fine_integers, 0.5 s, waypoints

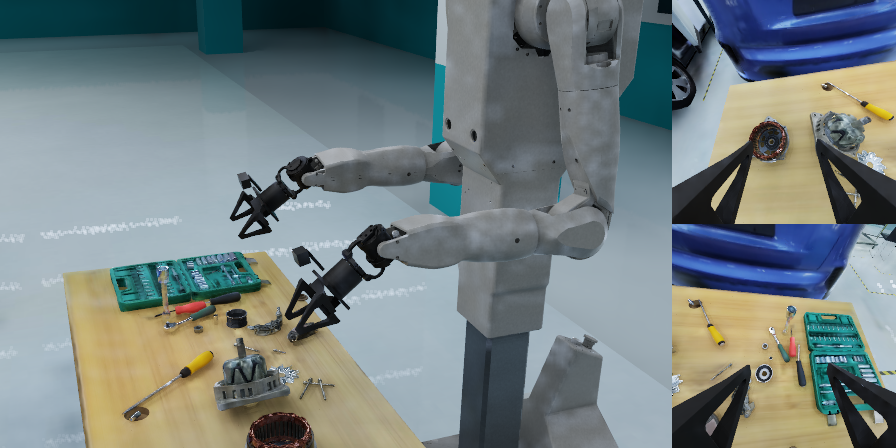R 591 -288 254, 79 -9 -60, 1 -99 15, 89. L 606 267 259, 80 4 -60, -5 -99 -12, 74. Base. Camera 967 1519 926, -31 -89 -34, -94 33 0
59130,-28808,25428,26975,1078,13255,8886,60611,26667,25859,-27303,1458,-13536,7422,0,0,0

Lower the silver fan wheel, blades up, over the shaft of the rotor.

57499,-11607,16017,29337,6560,9462,8886,57659,25060,21467,-30825,-3994,-16300,4189,-3,0,0
